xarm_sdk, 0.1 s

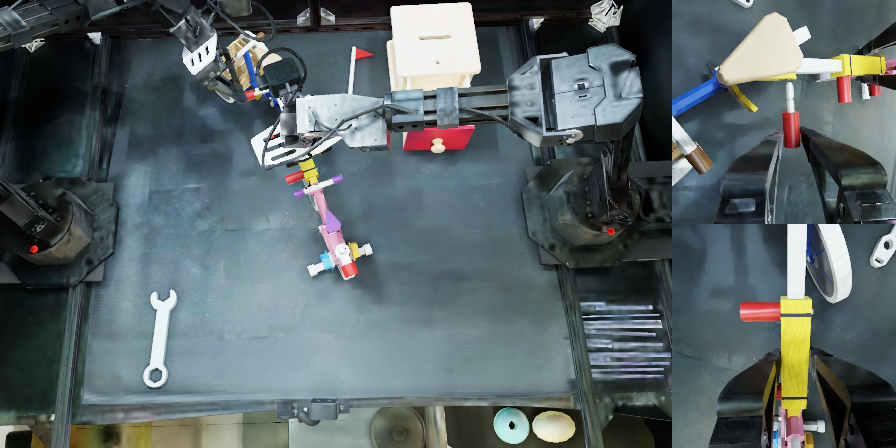R 91 24 124, 28 12 -95, 36 -93 -2, 21. L 191 125 141, -32 -54 -78, -84 -23 50, 13. Camera -290 -27 914, 30 0 -95, -3 -100 -1
right.set_servo_cartesian([90.8, 23.8, 124.4, -179.1, -17.8, 20.5])
right.set_gripper_position(302)
left.set_servo_cartesian([191.2, 124.9, 141.3, 147.5, -22.1, -61.4])
left.set_gripper_position(191)

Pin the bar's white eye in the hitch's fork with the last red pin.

right.set_servo_cartesian([90.7, 23.9, 124.4, -179.0, -17.8, 20.6])
right.set_gripper_position(0)
left.set_servo_cartesian([192.0, 124.7, 137.3, 147.5, -21.6, -61.5])
left.set_gripper_position(0)
